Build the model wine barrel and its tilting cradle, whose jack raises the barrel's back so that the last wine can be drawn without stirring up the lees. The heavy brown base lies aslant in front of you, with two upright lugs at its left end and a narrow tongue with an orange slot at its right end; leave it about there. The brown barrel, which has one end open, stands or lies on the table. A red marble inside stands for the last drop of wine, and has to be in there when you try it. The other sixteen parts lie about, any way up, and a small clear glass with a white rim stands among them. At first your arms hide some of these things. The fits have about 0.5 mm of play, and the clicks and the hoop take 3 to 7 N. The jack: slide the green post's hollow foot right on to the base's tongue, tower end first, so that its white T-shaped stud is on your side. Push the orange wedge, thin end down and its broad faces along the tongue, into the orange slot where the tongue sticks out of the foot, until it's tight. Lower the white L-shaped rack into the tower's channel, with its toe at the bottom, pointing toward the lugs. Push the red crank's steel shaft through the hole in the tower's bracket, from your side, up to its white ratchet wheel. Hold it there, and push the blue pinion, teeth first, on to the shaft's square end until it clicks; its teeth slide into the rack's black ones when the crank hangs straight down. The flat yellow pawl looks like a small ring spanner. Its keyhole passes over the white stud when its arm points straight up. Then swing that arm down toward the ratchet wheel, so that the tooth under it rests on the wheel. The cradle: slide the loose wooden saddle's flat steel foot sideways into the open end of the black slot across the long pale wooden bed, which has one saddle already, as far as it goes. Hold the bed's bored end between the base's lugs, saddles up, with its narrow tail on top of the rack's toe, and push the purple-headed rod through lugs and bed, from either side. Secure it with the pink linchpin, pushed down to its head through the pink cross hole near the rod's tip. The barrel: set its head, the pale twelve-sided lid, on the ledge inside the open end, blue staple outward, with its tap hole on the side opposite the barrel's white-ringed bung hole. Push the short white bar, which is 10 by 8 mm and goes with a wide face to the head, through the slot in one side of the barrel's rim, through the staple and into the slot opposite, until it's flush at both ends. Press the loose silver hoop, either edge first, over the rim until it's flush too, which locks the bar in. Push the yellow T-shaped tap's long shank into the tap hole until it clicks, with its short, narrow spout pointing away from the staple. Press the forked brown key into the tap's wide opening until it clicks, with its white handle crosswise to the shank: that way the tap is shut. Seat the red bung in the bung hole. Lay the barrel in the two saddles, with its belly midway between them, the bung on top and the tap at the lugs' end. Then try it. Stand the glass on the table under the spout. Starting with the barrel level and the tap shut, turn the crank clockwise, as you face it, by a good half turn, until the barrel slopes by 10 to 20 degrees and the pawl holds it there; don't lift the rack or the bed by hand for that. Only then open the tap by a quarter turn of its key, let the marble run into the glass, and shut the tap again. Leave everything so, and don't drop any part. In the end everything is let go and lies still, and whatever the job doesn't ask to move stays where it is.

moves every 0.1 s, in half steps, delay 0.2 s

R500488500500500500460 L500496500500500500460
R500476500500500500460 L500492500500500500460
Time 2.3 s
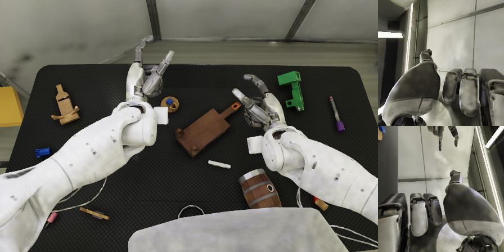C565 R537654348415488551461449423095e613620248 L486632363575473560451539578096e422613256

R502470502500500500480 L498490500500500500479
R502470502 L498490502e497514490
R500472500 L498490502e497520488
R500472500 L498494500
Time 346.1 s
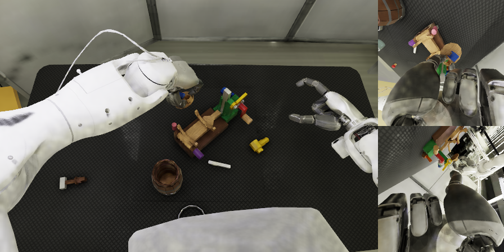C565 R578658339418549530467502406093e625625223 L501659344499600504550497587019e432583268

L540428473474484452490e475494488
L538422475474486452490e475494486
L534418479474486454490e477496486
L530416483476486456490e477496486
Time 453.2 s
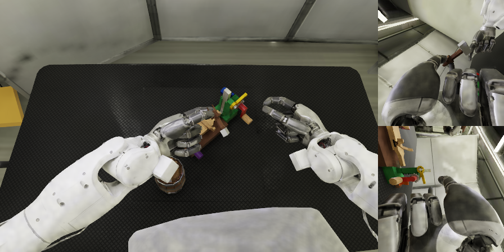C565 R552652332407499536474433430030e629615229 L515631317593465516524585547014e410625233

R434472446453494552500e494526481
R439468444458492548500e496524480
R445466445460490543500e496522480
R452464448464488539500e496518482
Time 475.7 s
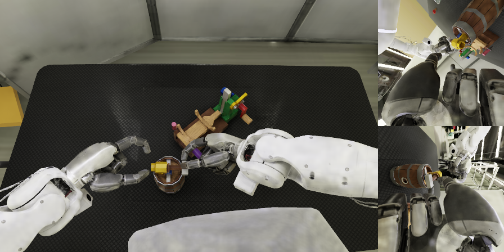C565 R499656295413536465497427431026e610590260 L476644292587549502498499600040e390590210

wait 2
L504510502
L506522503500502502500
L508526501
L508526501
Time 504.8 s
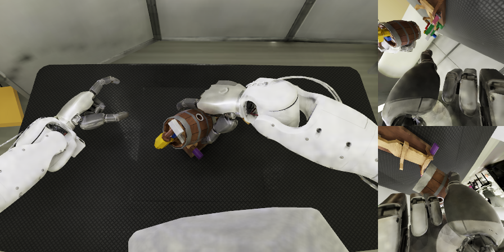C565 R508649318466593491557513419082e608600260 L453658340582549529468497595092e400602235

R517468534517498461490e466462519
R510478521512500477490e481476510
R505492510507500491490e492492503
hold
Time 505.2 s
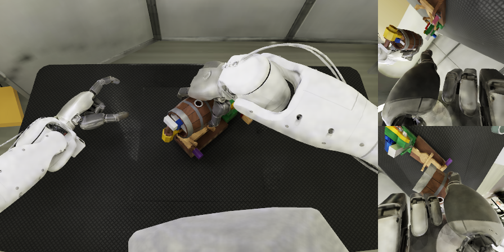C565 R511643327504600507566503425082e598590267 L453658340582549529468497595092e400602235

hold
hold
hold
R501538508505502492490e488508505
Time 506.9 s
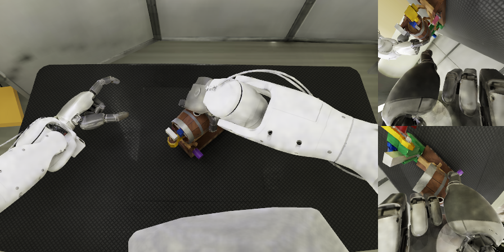C565 R512660331519597517566500425082e592593269 L453658340582549529468497595092e400602235

hold
hold
hold
hold
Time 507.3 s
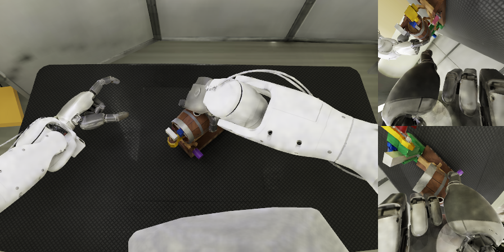C565 R512660331519597517566500425082e592593269 L453658340582549529468498595092e400602235

hold
hold
hold
hold
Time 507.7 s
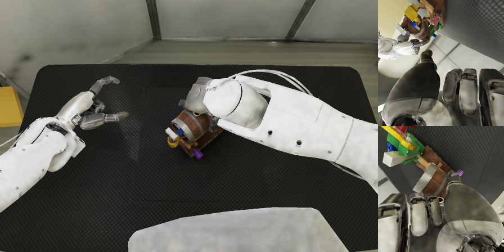C565 R512660331519597517566500425082e592593269 L453658340582549529468498595093e400602235

hold
hold
hold
hold
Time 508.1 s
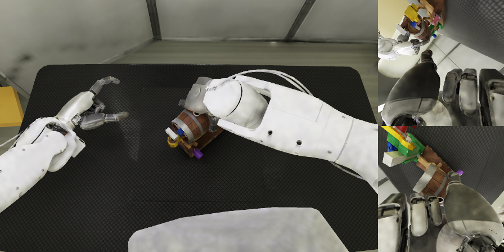C565 R512660331519597517566500425082e592593269 L453658340582549529468498595093e400602235

hold
hold
hold
hold
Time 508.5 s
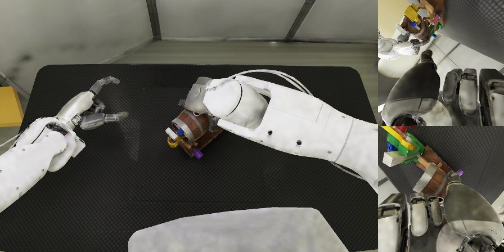C565 R512660331519597517566500425082e592593269 L453658340582549529468498595093e400602235

hold
hold
hold
hold
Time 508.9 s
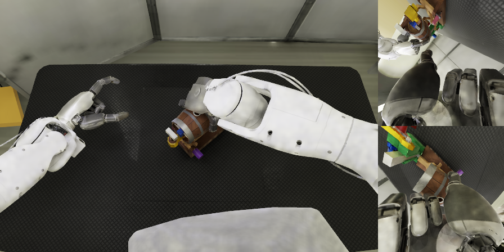C565 R512660331519597517566500425082e592593269 L453658340582549529468498595093e400602235

R500502502
R500506502
R498508500
R500506500
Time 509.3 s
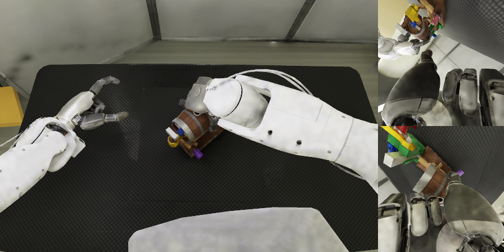C565 R512660331519597517566500425082e592593269 L453658340582549529468498595093e400602235

R500506502
R500508502
R498508500
R498504500
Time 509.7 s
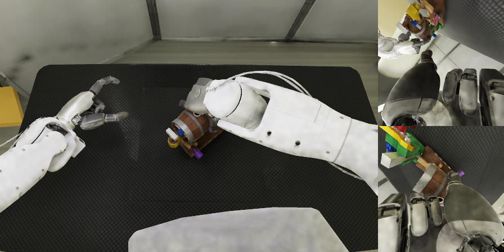C565 R512661331519597517566500425082e592594269 L453658340582549529468498595093e400602235

R500506500
R500508500
R500508500
R500504502
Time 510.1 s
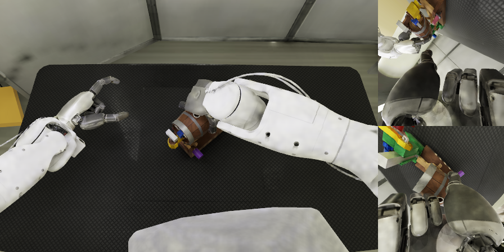C565 R512662331519597517566500425082e591595269 L453658340582549529468498595093e400602235

R500506502
R500508500
R500508500
R500506502
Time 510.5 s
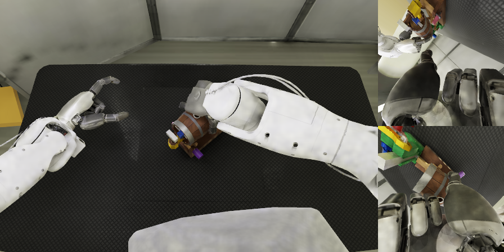C565 R512664331519597517566500425082e591595269 L453658340582549529468498595093e400602235

R498508500
R498508500
R500508500
R500506502
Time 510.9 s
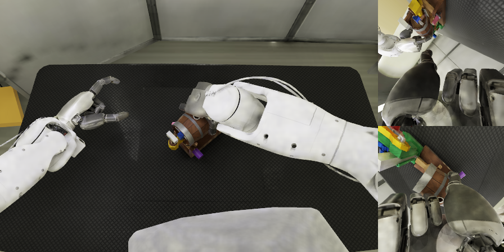C565 R512665331519597517566500425082e591596269 L453658340582549529468498595093e400602235

R500508502
R498508500
R498508500
R500508500
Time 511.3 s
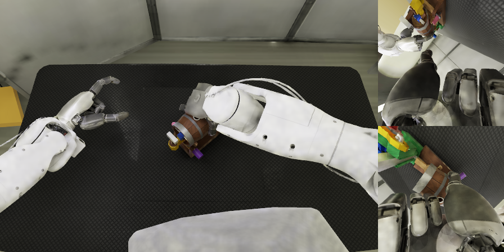C565 R512667331519597517566500425082e591597269 L453658340582549529468498595093e400602235

R500504500
hold
hold
hold
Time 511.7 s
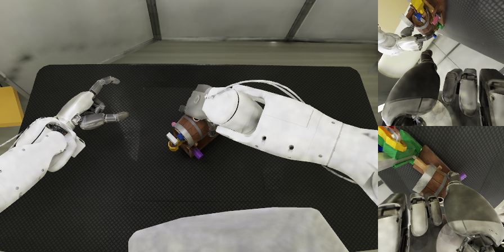C565 R512668331519597517566500425082e590597269 L453658340582549529468498595093e400602235

R500502502500500500514
R500502504500500500508
R502502502500500500516
R502502500500498500508
R504500500500498500505
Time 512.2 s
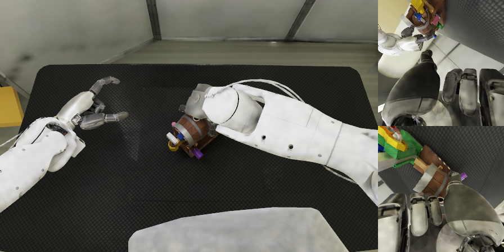C565 R512668331519597517566500425087e590597269 L453658340582549529468498595093e400602235

hold
R500492498
R498484496
R495470493
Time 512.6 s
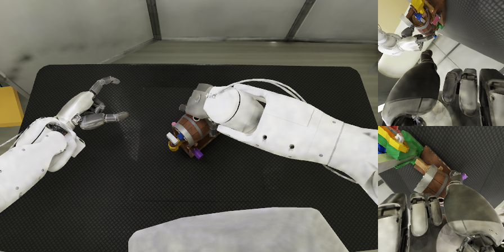C565 R513667332519597517567500426092e591597269 L453658340582549529468498595093e400602235

R493460491
R496428496
R500400500
R502436502
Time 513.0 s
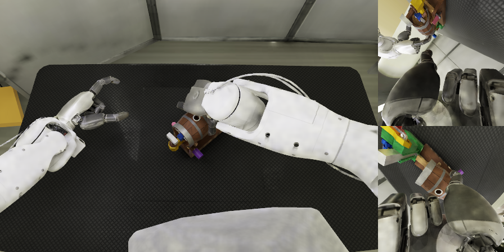C565 R511659330519597517567500426092e592594269 L453658340582549529468498595093e400602235

R502484500
hold
hold
hold
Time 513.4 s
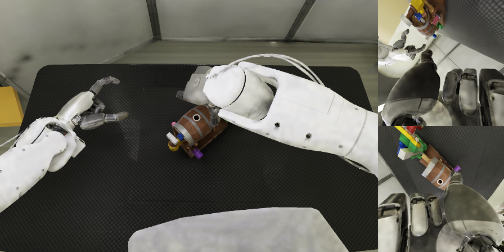C565 R511649330519597517567500426093e593588269 L453658340582549529468498595093e400602235

R500454498500500500460
R500408500500502500460
R500436502500500500473
R500484500500500500493
hold
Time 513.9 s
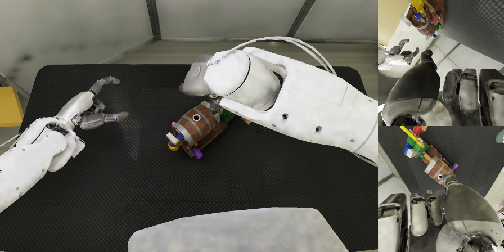C565 R511639330519597517566500425051e593584269 L453658340582549529468498595093e400602235

hold
hold
R506502501e504500498
R526510504500502498500e515498493
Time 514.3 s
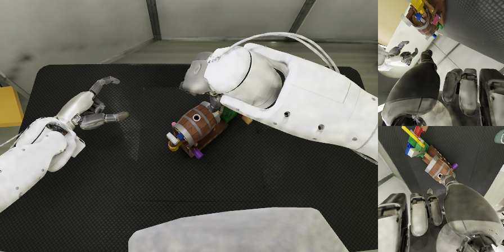C565 R511637330519597517567500425044e593583269 L453658340582549529468498595093e400602235

R551518509498504498500e531498487
R578526509496506500500e548498478
R602536505496510500500e561498469
R621542499494512501500e572498460
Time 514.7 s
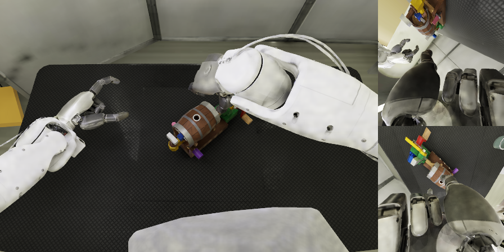C565 R517640331520597516565499424044e597583268 L453658340582549529468498595093e400602235

R634548488492512503500e577500449
R643554474490514503500e582502437
R648558459487516507500e581504427
R644562440487518511500e580506415
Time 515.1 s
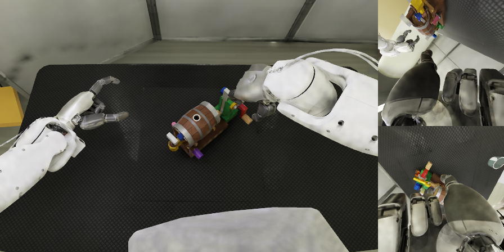C565 R545650329520598508558495419044e614583257 L453658340582549529468498595093e400602235

R635564422485518515500e575510404
R621562406484518519500e567514395
R603560397486520521500e558516389
R580556389488520525500e546520386
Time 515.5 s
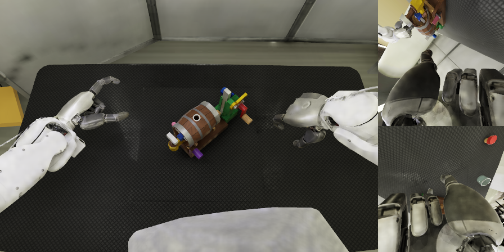C565 R575664315511599495549491413044e630585238 L453658340582549529468498595093e400602235

R556550382487520529500e536524383
R534544385491520531500e524526384
R513536393493520532500e512528389
R497528399495518532500e503526398
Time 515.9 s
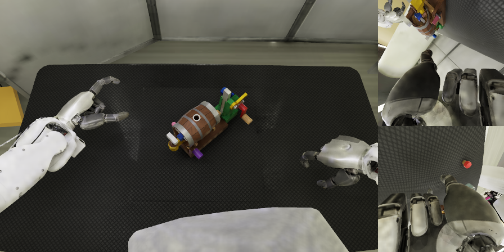C565 R589675291490598486538491408044e639589214 L453658340582549529468498595093e400602235

R484520412497516532500e494528405
R474508433501516530500e489528417
R473504445502514526500e486522431
R474502458500512520500e487518445
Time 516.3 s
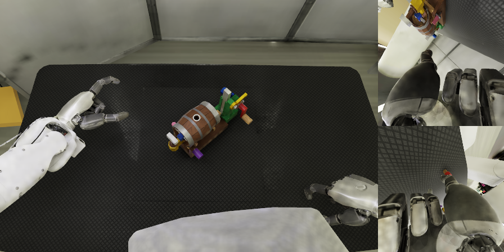C565 R588681270465593486527495404044e639595193 L453658340582549529468498595093e400602235

R478498472501508514500e487514461
R487498485501504510500e492508477
R496500496e497502492
hold
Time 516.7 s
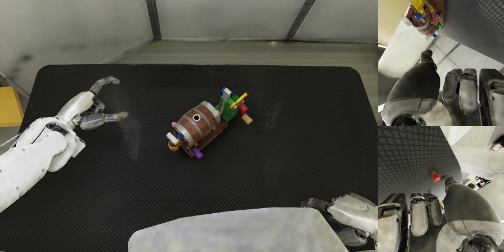C565 R583681262452587489521499402044e637598183 L453658340582549529468498595093e400602235

hold
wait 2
R494508499502500498494
R486518497502500498494
R484522497
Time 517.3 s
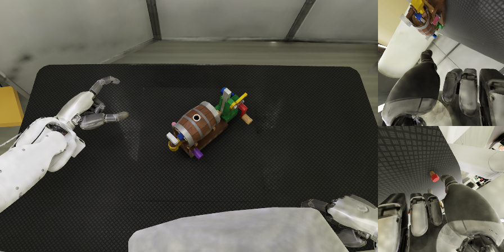C565 R583681262451587489520499402044e637599182 L453658340582549529468498595093e400602235

R486522499
R488518499
R490514499
R492512499500500500495e506488529
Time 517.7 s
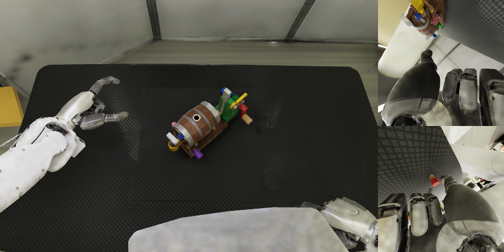C565 R579686261452587490520500402038e638598187 L453658340582549529468498595093e400602235

R494510499500500500495e506488527
R496504500500500500491
R498500502500500500493
R498498502500500500490
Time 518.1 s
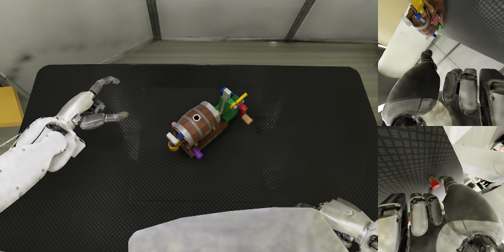C565 R578688261452587490520500402030e639596192 L453658340582549529468498595093e400602235

R498498500500500500494
R498500498500502500481
R500502498500500498484
R500502498500500498485
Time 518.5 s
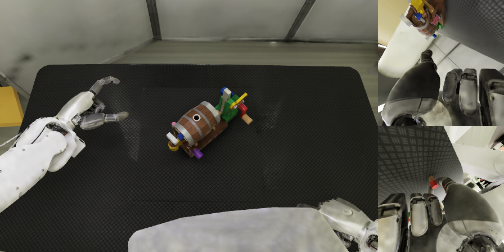C565 R577688261451587490520500402018e639596192 L453658340582549529468498595093e400602235

R500500500500500500485
R502490500498500500485
R500480500
R500440498
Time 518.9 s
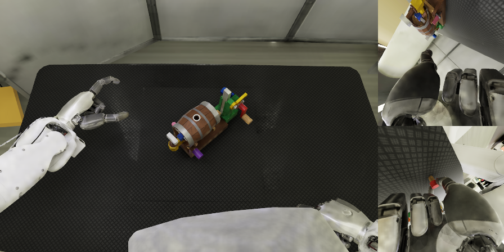C565 R577687261452587490520500402018e639597190 L453658340582549529468498595093e400602235

R500404498
R504440498
R504488498
hold
